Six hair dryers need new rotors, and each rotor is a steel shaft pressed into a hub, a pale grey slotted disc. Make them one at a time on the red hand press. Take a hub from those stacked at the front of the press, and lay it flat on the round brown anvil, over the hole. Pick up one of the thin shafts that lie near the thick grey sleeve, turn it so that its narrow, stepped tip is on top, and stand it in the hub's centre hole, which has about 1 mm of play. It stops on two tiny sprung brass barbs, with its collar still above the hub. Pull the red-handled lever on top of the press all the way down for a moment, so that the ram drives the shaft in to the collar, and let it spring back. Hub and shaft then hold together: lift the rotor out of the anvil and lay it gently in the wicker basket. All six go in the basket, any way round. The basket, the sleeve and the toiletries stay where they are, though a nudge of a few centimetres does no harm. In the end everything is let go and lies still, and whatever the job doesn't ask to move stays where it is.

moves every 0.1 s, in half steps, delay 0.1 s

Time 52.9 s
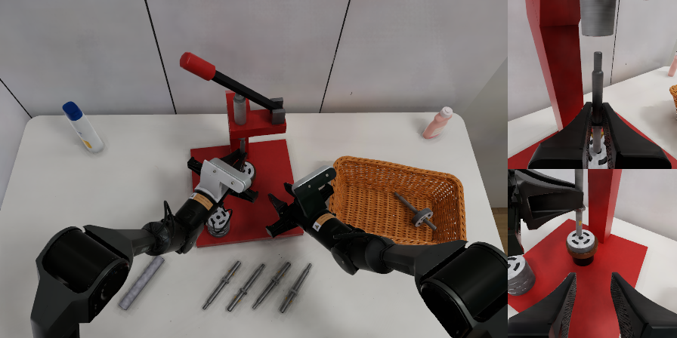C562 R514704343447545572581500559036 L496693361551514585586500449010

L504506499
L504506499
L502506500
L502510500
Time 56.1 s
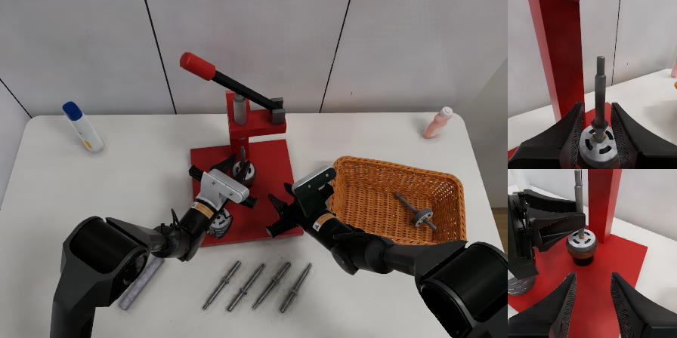C562 R514704343447545572581500559036 L495700361550507586586501449028

L472436452498500500495
L470394451504500497495
L473370456506500497492
L476366462504500497494
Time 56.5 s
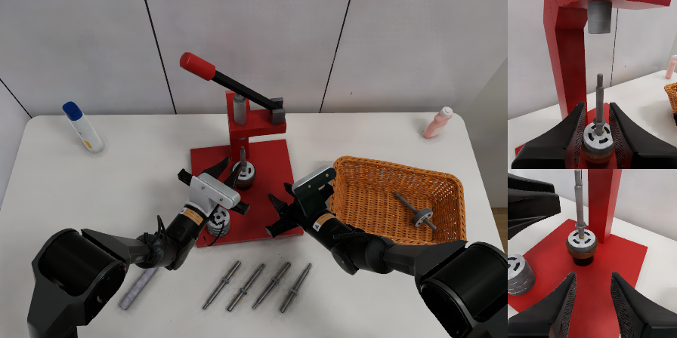C562 R514704343447545572581500559036 L491689354550507586586500449023

L481366475504498497493
L483366485506498497500
L484364493507496496494
L486358501509496496500
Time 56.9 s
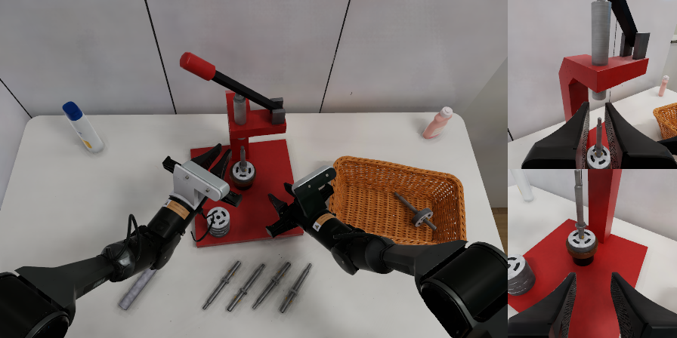C562 R514704343447545572581500559036 L488667350550503586586500450014

L482354503511496496495
L480354504511496496500
L480354504511494496500
L482354502509494496500
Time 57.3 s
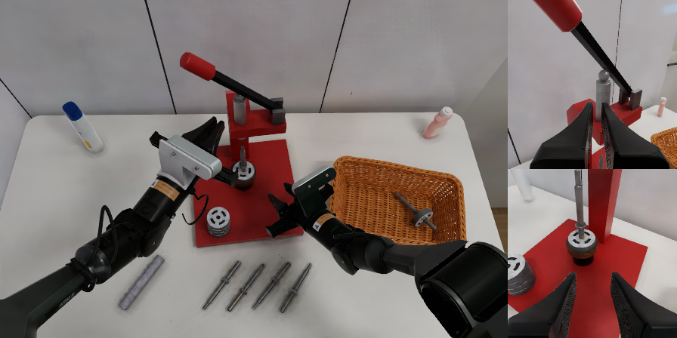C562 R514704343447545572581500559036 L486644351549497587587500451008

L482354503509494496500
L482354503509496494500
L502378532509496494492
L521404563507498496492
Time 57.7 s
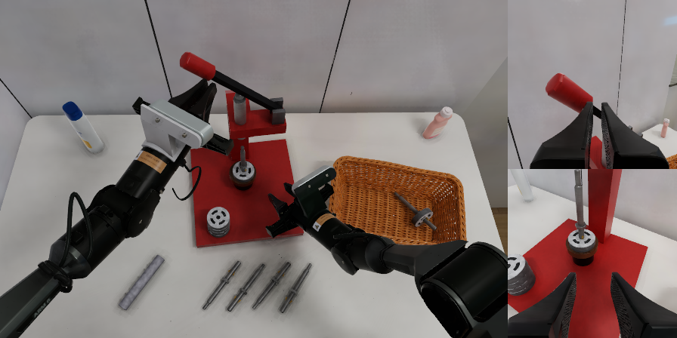C562 R514704343447545572581500559036 L484621353547490588588501453004

L502470561500494500500
L477534547491490506500
L469552527489492506500
L462560514489492506500
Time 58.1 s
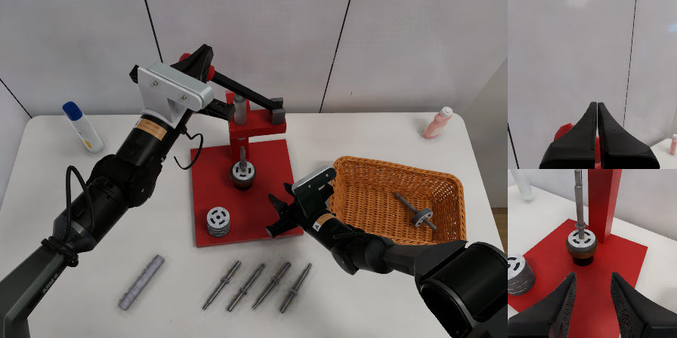C562 R514704343447545572581500559036 L484614361544487589590500456000

L445578513485488507500
L441582512483486507500
L443590511481486506500
L445594511479488506500
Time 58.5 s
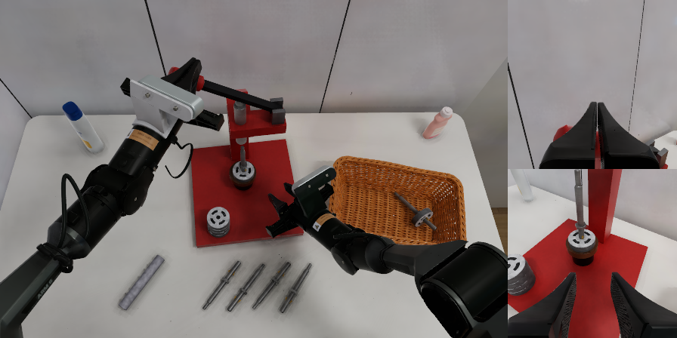C562 R514704343447545572581500559036 L478622360541492591591501459000

L451590510481488506500
L455594509481490506500
L461596508483490505500
L465590507485492505500
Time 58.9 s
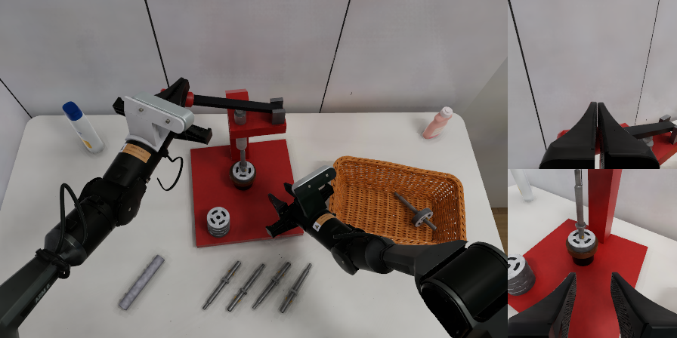C562 R514704343447545572581500559036 L472634361537500593593501463000

L471594508485494505500
L474616511479494506500
L476610513477494507500
L480620514475494507500
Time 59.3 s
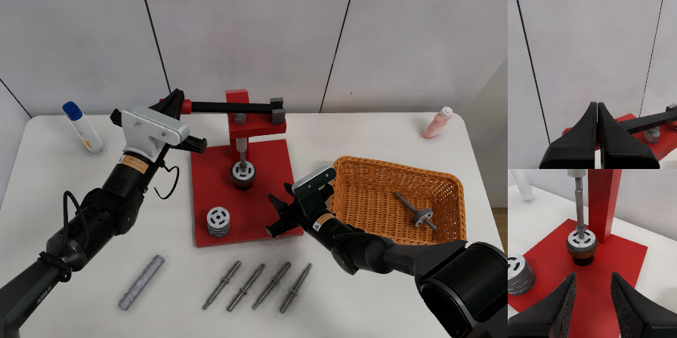C562 R514704343447545572581500559036 L470640360536498593593501464000

L482632514473494507500
L486604511479494506500
L489572508483496505500
L491546506486496503500
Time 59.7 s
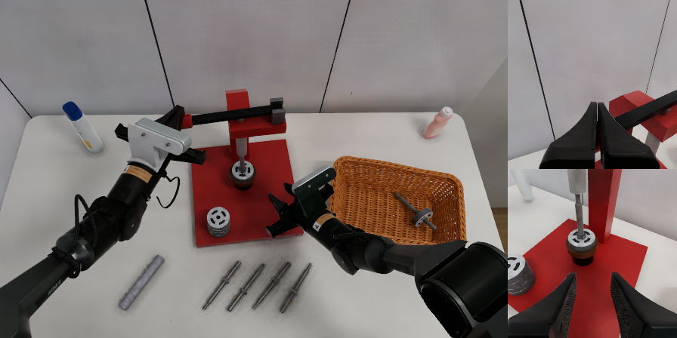C562 R514704343447545572581500559036 L468651361534505594594501466000

L491548506486496503500
L487534496487496505500
L483520487487496505500
L478494470487498505500
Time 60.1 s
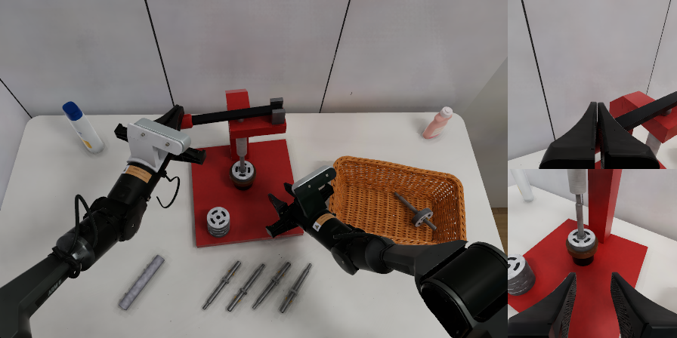C562 R514704343447545572581500559036 L468651361534505594594501466000

L472468452489498504500
L472446440490498502500
L473436436494498501500
L479452443494500503500
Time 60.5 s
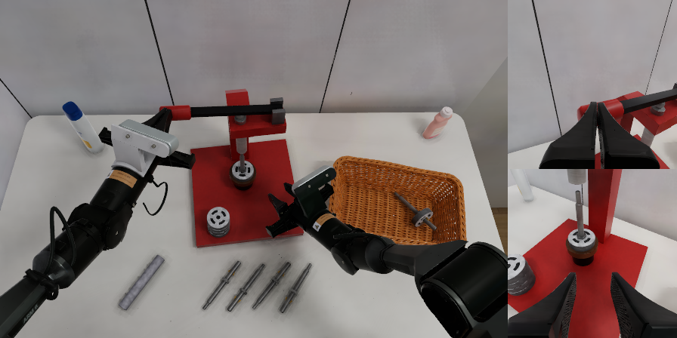C562 R514704343447545572581500559036 L463645354532509594595500468000

L482462452494500503500
L490468469
L494472481
L500476490
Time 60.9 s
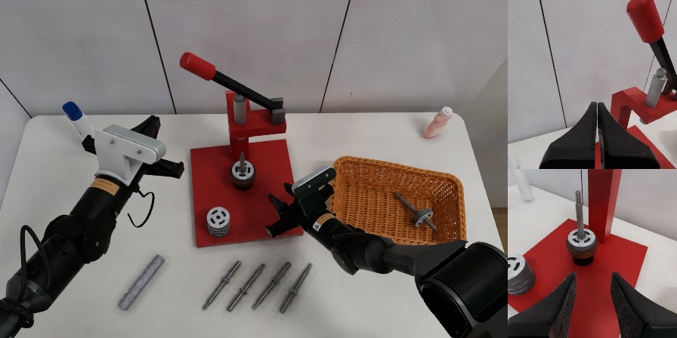C562 R514704343447545572581500559036 L460642348531515594595501469000

L500476492
L500476492506502499500
L502476491506502499500
L503478493
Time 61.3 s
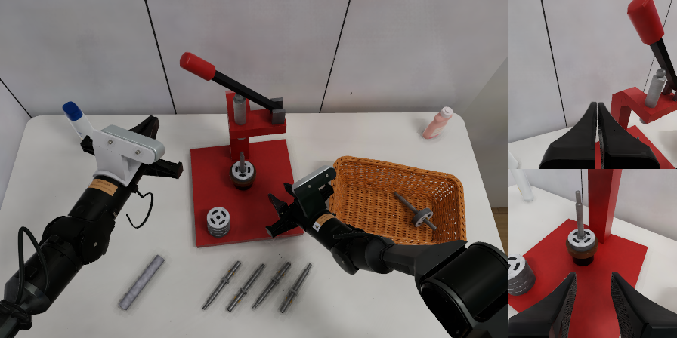C562 R514704343447545572581500559036 L460641347531514594595501469000

L502484498
L502488500
L502492500
L502496500
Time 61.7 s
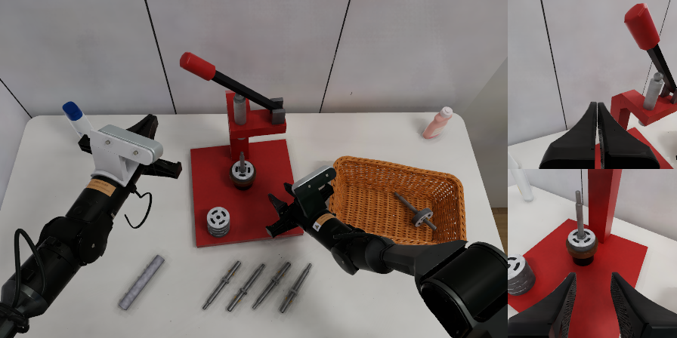C562 R514704343447545572581500559036 L460639347531513594595501469000

hold
hold
hold
hold
R487502509505506503500
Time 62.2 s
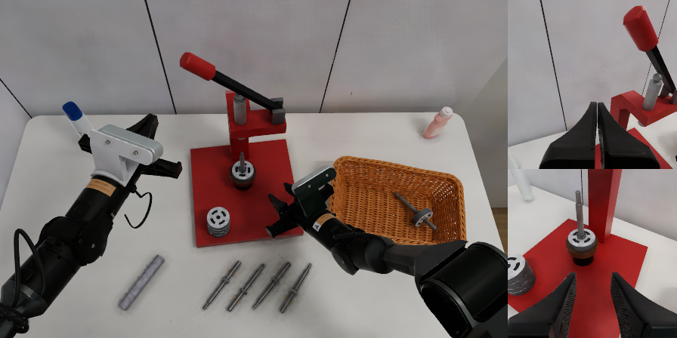C562 R514704343447545572581500559036 L460639347531513594595501468000

R473504520509510506500
R452504538519520513500
R437502551527528515500
R453498542523522512500
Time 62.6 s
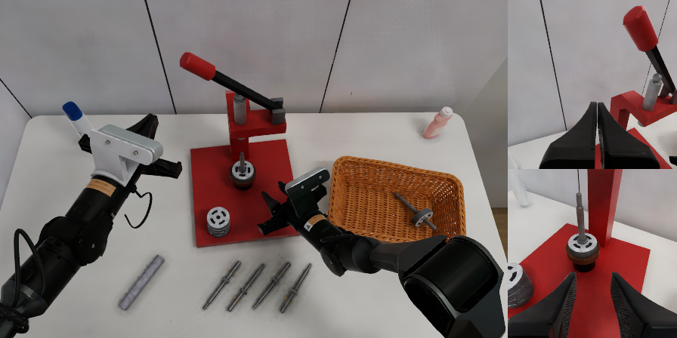C562 R510705346450540577584501554036 L460639347531513594595501468000

R454498544525524511500
R446500547527526513500
R455500539522522510500
R462498546518518507491
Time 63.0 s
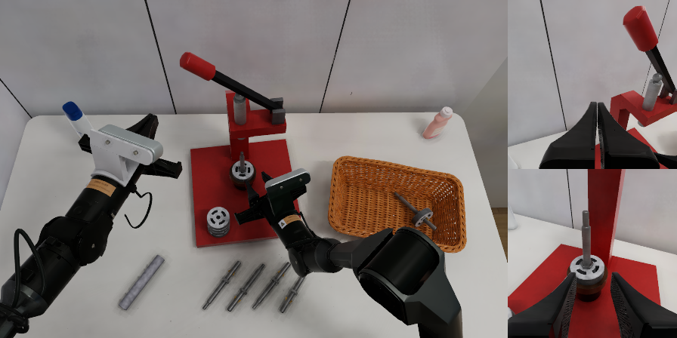C562 R501706353458527587590501543036 L460639347531513594595501468000

R465496558515514505491
R469494561511510504487
R480494553506508501491
R492498530502504500476
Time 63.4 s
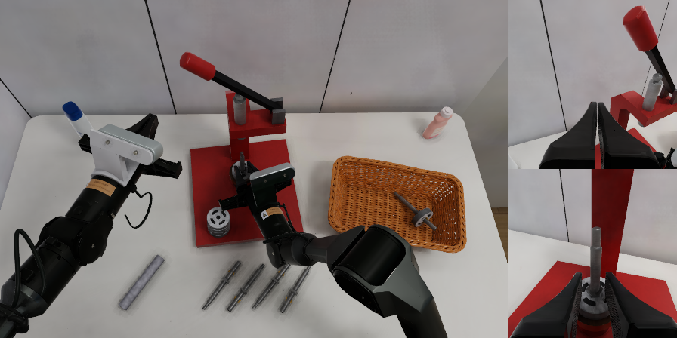C562 R494706361463519591593501537022 L460639347531513594595501468000

R499504516500504498480
R502508508500502498490
R501508504500502498490
R501508504500502498490
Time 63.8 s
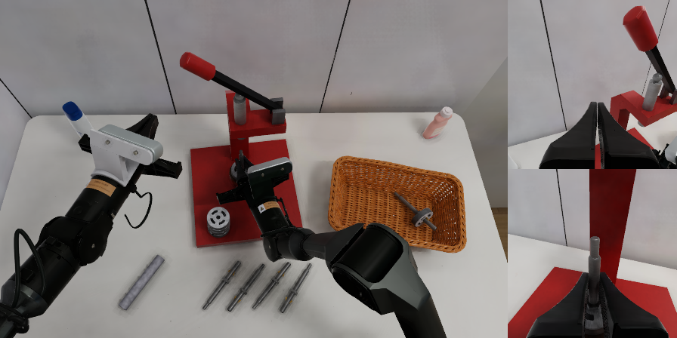C562 R494705364464518592593501536010 L460639347531513594595501468000

R498506502
R499506504
R500482502
R500456500
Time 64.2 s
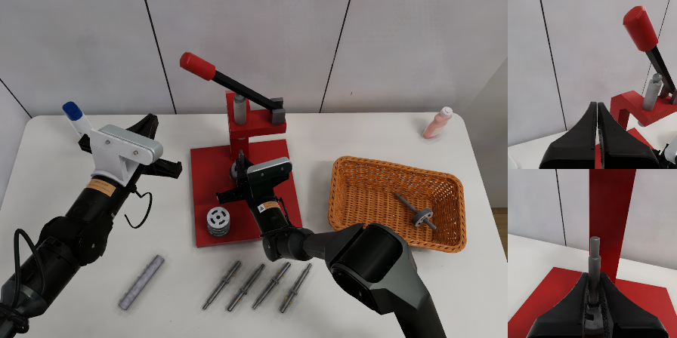C562 R494705364465518592593500536010 L460639347531513594595501468000

R500430498
R502404500
R516410497505502503490
R526424495507502505490
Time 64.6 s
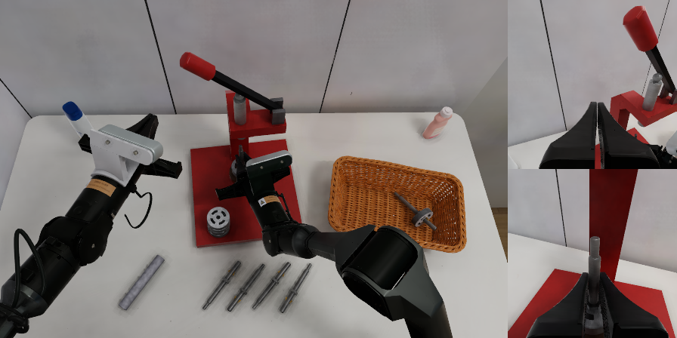C562 R494699364465522591593500536010 L460639347531513594595501468000

R552450494507502505490
R575468496507500503490
R581472498507500503490
R582468500509500504490
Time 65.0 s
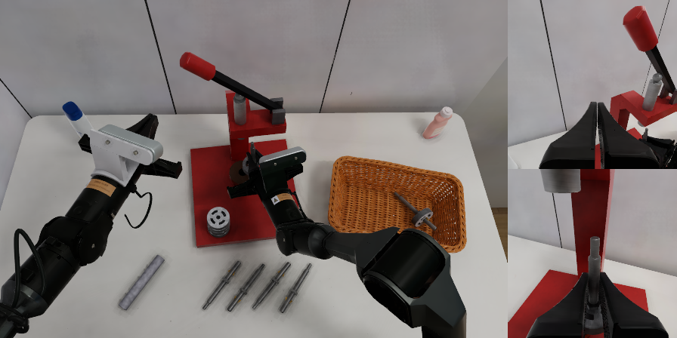C562 R502696362466524591593500536010 L460639347531513594595501468000

R582460500511500506490
R584458500511500506490
R560458503512500508490
R556448513509500504490
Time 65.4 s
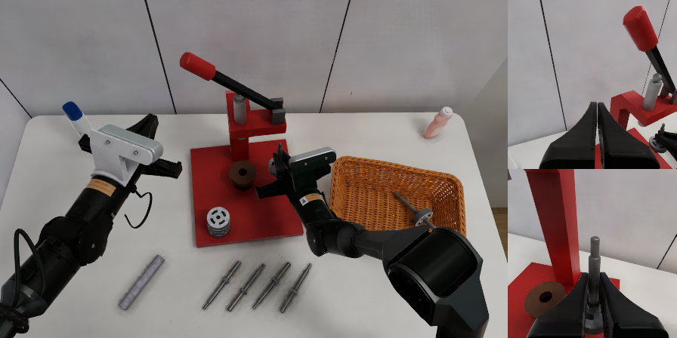C562 R517696362467526591594500535010 L460639347531513594595501468000

R558440523506500501490
R567434530502502498490
R551446523
R559434531495504493490
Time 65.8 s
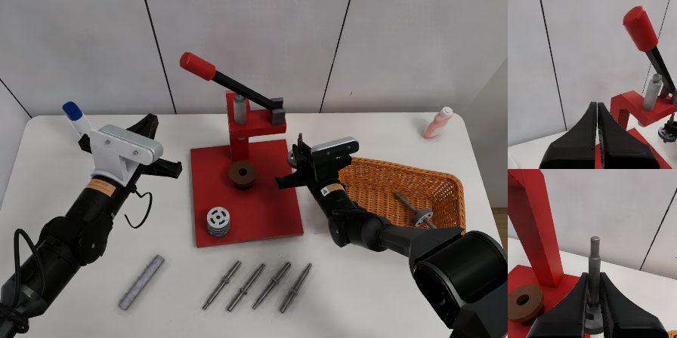C562 R527691366468528591594499533010 L460639347531513594595501468000

R570412543487506488490
R581408539482506483490
R587418528480504482490
R574440514482502483490
